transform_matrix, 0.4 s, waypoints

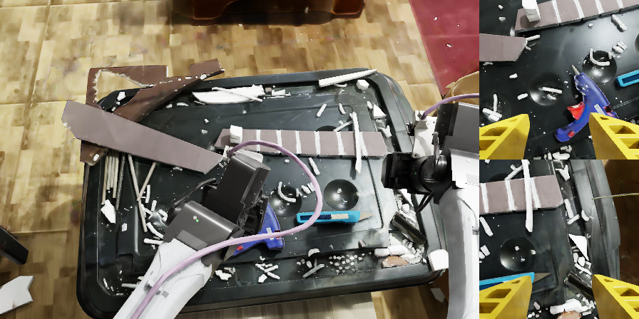R 398 -273 148, 42 -4 -91, -8 -100 0, 51. L 339 38 149, 52 -10 -85, -23 -97 -3, 51. Camera 71 17 866, 44 2 -90, 2 -100 -2
right matrix: 0.903 -0.085 0.420 0.398 -0.076 -0.996 -0.037 -0.273 0.422 0.002 -0.907 0.148; gripper: 0.051
left matrix: 0.821 -0.230 0.523 0.339 -0.208 -0.973 -0.100 0.038 0.532 -0.027 -0.846 0.149; gripper: 0.051

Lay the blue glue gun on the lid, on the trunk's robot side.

right matrix: 0.904 -0.085 0.420 0.399 -0.076 -0.996 -0.038 -0.273 0.421 0.002 -0.907 0.148; gripper: 0.052
left matrix: 0.805 -0.243 0.542 0.342 -0.206 -0.970 -0.128 0.036 0.557 -0.009 -0.831 0.157; gripper: 0.052
